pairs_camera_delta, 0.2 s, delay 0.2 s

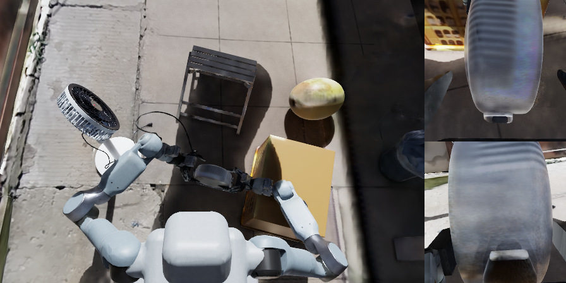R 38 170 1466, -96 -18 23, 26 -90 35, 77. L -45 137 1427, 70 41 59, -22 91 -36, 101. Camera 1749, 5 -34 -94

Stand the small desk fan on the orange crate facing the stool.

R: position x=+24 y=-25 z=-38 rotation rx=-0.5 ry=+3.6 rz=+11.3 grip=-40 | L: position x=-38 y=-24 z=-31 rotation rx=+0.7 ry=-0.4 rz=+0.3 grip=+1
